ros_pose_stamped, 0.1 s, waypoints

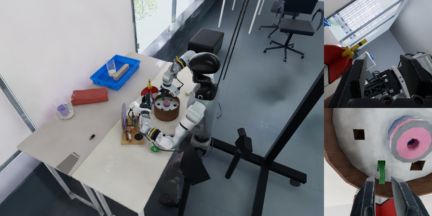R 254 -103 102, 18 -2 -98, 23 97 2, 17. L 314 26 193, 35 -88 31, -57 7 82, 38. Camera -102 813 966, 26 -66 -70, -93 -38 1
right_pose: {position: {x: 0.2540, y: -0.1027, z: 0.1019}, orientation: {x: 0.117, y: 0.989, z: 0.000, w: 0.091}}
right_gripper: {position: 0.0173}
left_pose: {position: {x: 0.3145, y: 0.0262, z: 0.1929}, orientation: {x: 0.585, y: -0.045, z: 0.355, w: 0.728}}
left_gripper: {position: 0.0380}

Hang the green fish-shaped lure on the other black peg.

right_pose: {position: {x: 0.2549, y: -0.1022, z: 0.0947}, orientation: {x: 0.118, y: 0.989, z: 0.000, w: 0.090}}
right_gripper: {position: 0.0176}
left_pose: {position: {x: 0.3137, y: 0.0253, z: 0.1953}, orientation: {x: 0.581, y: -0.047, z: 0.356, w: 0.731}}
left_gripper: {position: 0.0393}
